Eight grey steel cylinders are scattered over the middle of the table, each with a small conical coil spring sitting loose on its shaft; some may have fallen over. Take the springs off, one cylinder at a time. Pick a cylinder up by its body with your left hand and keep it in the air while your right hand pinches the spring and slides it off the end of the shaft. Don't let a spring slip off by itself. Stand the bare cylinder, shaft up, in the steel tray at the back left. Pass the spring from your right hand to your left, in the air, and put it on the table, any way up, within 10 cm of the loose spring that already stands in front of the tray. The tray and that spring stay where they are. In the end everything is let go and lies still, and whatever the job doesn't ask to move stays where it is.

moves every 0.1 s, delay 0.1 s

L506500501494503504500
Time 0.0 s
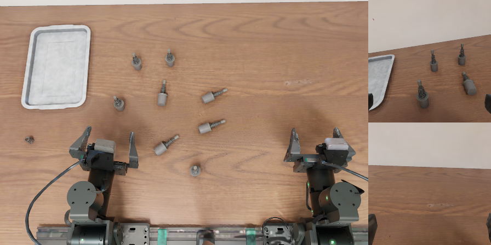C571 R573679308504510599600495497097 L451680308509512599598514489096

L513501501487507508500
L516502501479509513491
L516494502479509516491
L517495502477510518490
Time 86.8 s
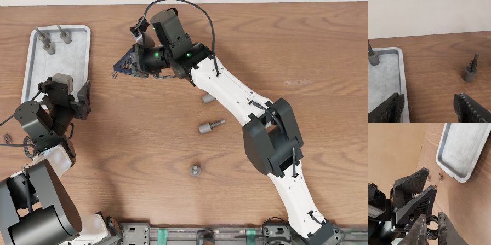C571 R450678349408539497537589526013 L427688344524528593597498476042

L567491451500529500500
L547491482502519501500
L527492509503509501500
L511499513
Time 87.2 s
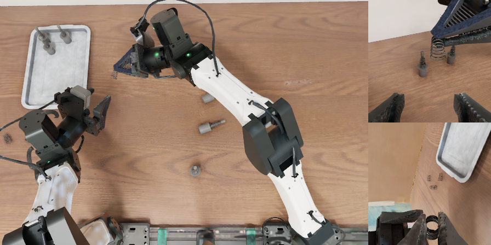C571 R450678349408539497537589526013 L443682334544527586589500455042

L502503508
L500505500497499498500
L500505498497500499500
L501505498
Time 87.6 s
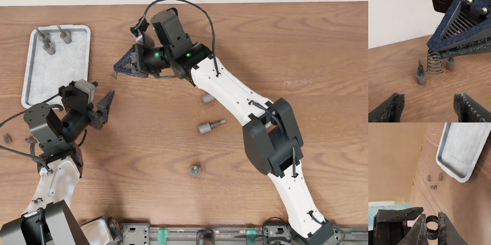C571 R450678349408539497537589526013 L444680337544526586589501454042

L501506498
L501507497
L501507497497500499500
L501507497497500499500
L501507497497500499500
L502507497497501499500
L502507497497501499500
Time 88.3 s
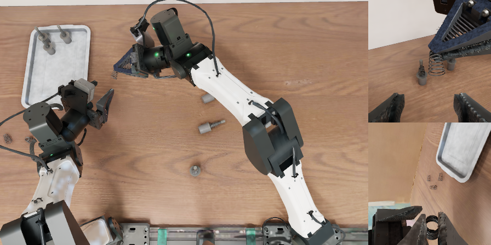C571 R450678349408539497537589526013 L444680338544526586589501454042

L501505497
L502505498
L501504498
L501504498
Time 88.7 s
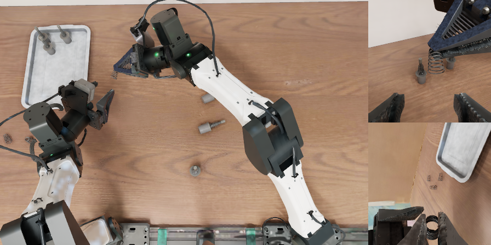C571 R450678349408539497537589526013 L444681337544527586589501454042

L508504508
L515504518497501499500
L517502523
L514500524499498499500
L507499515500497499500
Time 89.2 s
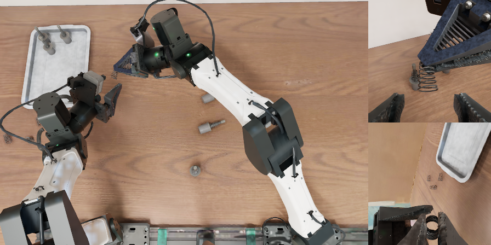C571 R450678349408539497537589526013 L449681343547527584587500451042

L502502507499497499500
L498503501498498499500
L499503500
L499502500
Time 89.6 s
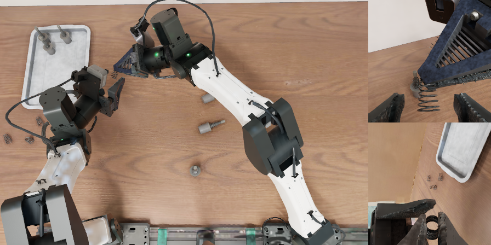C571 R450678349408539497537589526013 L451680346545527585588501453042

L500503500
L500503500
L500504499
L500504499
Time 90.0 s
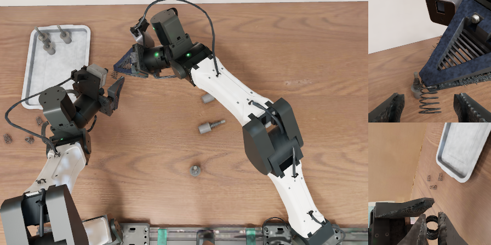C571 R450678349408539497537589526013 L450679346545527585588501453042

L500504499
L500504499
R500501500500500500504 L500505499
R500501500500500500490 L500504499
R500501500500500500495 L500504499
R500501500500500500495 L500503499
R500501500500500500495 L500503499
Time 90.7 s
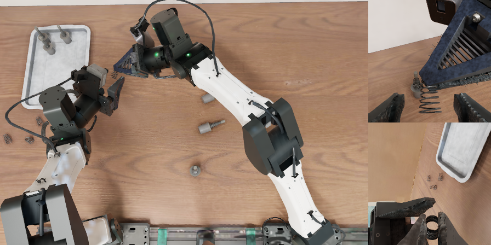C571 R450678349408539497537589526013 L450680346545527585588501453042

R500500500 L500503499499500499483
L500502499500500500483
L501502500500500500476
L501501500500500500484
